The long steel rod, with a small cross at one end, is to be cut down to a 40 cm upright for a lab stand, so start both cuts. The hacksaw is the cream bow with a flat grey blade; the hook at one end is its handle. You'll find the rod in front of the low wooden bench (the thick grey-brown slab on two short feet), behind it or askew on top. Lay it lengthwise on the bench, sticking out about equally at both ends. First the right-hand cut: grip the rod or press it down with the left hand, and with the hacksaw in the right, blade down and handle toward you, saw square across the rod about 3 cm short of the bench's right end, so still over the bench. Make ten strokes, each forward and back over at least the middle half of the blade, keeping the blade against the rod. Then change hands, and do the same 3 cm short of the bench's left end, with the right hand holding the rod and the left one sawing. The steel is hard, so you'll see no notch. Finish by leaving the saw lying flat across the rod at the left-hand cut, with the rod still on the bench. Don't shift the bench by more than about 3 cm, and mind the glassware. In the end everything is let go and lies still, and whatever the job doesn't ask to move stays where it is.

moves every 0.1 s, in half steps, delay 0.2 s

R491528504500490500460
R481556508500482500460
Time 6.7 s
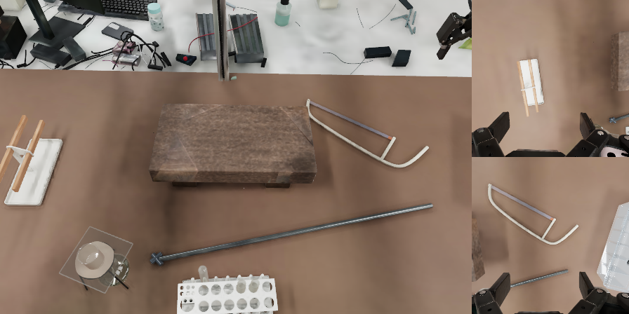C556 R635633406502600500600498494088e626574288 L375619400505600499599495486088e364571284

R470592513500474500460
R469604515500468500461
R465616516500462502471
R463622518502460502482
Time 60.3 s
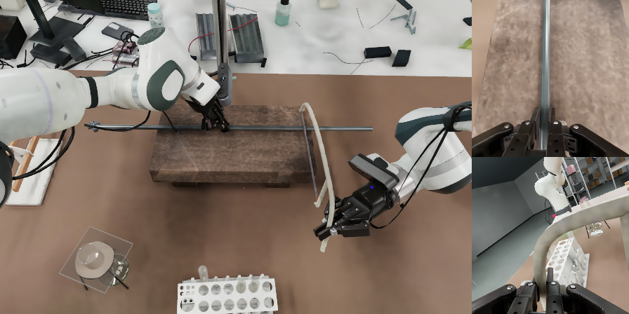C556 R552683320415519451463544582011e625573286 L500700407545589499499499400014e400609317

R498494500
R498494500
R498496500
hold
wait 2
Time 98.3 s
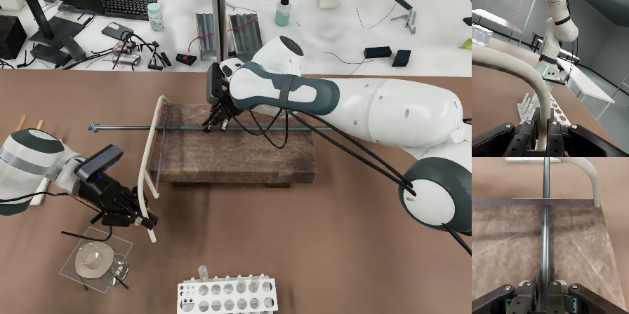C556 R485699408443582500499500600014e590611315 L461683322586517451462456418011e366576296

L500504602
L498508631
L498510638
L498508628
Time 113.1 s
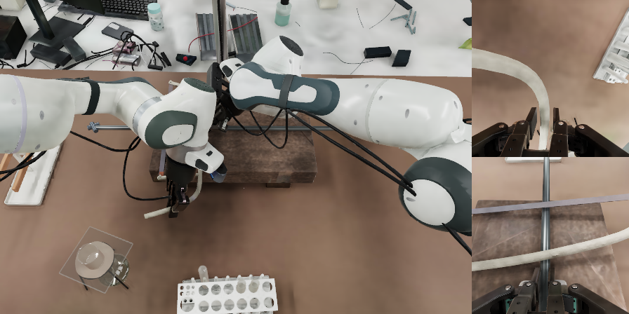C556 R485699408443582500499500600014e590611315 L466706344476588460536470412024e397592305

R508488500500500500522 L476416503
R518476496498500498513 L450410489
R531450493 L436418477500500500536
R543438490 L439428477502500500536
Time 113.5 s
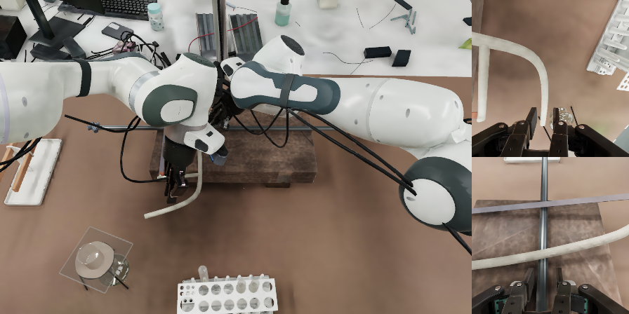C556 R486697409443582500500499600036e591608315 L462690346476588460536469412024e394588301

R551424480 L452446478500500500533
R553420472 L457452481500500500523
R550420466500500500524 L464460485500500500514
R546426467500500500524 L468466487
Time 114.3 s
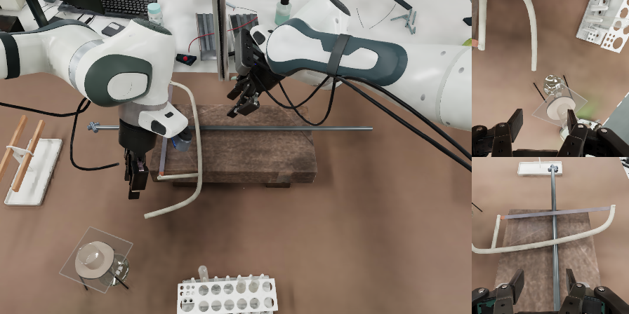C556 R504668403443582500499500600060e603588303 L448672341476589460536470412059e384575288

R511482485
R504496491
R499504496
R499502496
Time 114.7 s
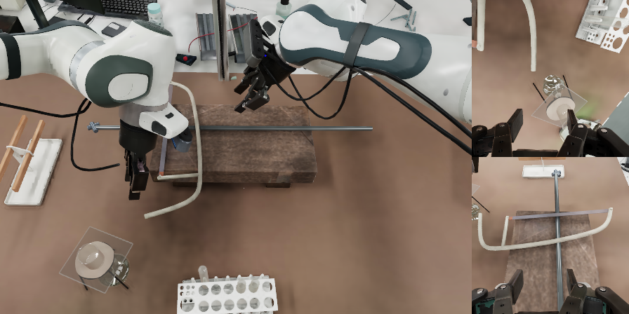C556 R507664401443582500499500600060e605585300 L448672341476588460536470412059e384575288

R499500496
hold
hold
hold
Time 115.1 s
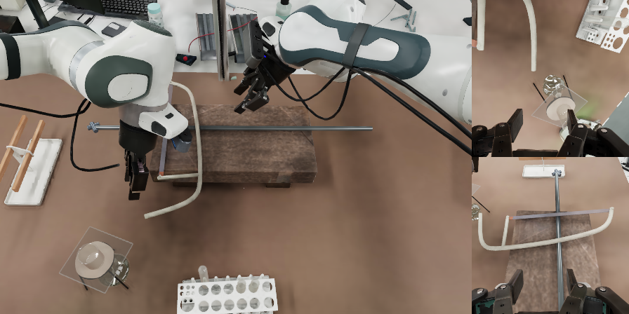C556 R507664400443582499499500600060e605585300 L448672341476589460536470412059e384575288

hold
hold
hold
hold
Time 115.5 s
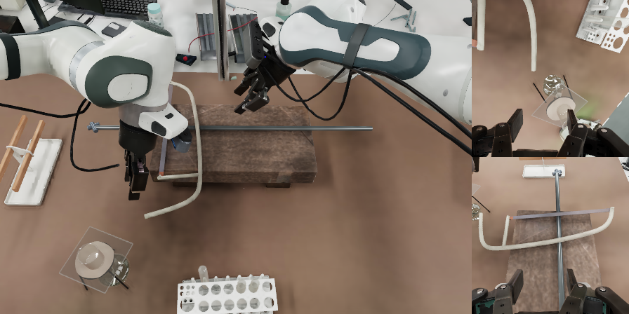C556 R507664400443582499499500600060e605584300 L448672341476589460536470412059e384575288

hold
hold
hold
hold
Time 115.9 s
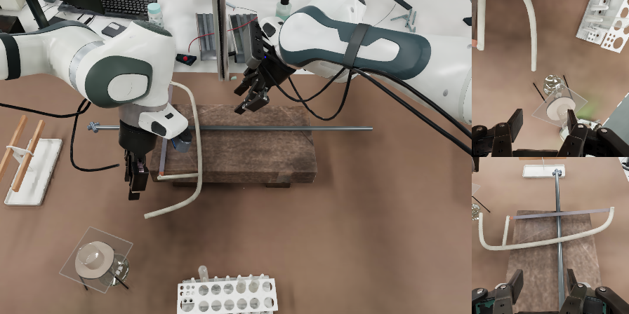C556 R507664400443582499499500600060e605584300 L448672341476589460536470412059e384575288

hold
hold
hold
hold
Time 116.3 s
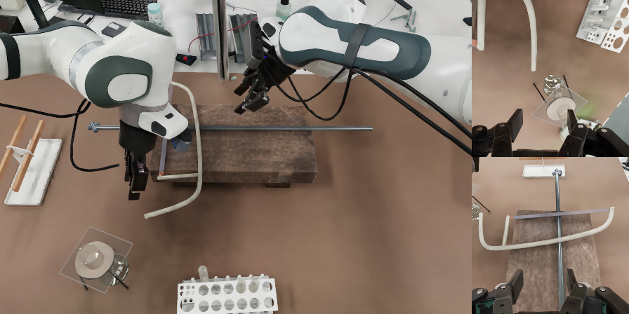C556 R507664400443582499499500600060e605584300 L448672341476589460536470412059e384575288

hold
hold
hold
hold
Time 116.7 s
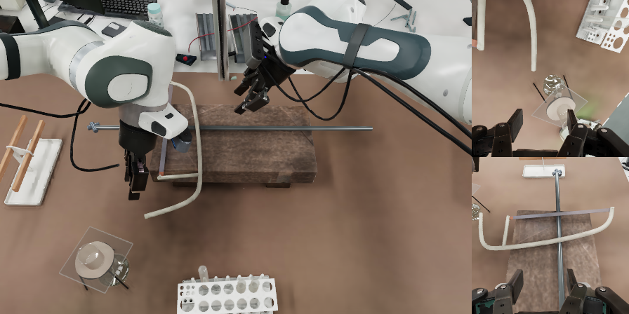C556 R507664400443582499499500600060e605584300 L448672341476589460536470412059e384575288

done
